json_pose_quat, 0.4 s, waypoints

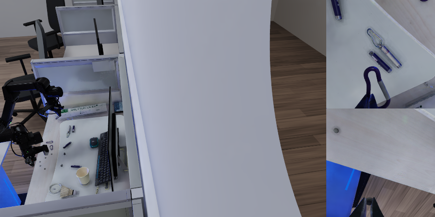R 302 -153 134, -3 -1 -100, 38 -93 0, 7. L 423 189 215, 20 -6 -98, -72 66 -19, 3. Camera 874 -1278 1305, 13 79 -60, 99 -16 0
{"right": {"position": [0.302, -0.153, 0.134], "rotation": [0.003, 0.981, 0.192, -0.015], "gripper": 0.007}, "left": {"position": [0.423, 0.189, 0.215], "rotation": [0.080, -0.404, 0.908, -0.071], "gripper": 0.003}}

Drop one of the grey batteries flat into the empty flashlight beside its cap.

{"right": {"position": [0.298, -0.160, 0.145], "rotation": [0.002, 0.982, 0.190, -0.010], "gripper": 0.000}, "left": {"position": [0.460, 0.172, 0.186], "rotation": [0.074, -0.503, 0.857, -0.081], "gripper": 0.000}}
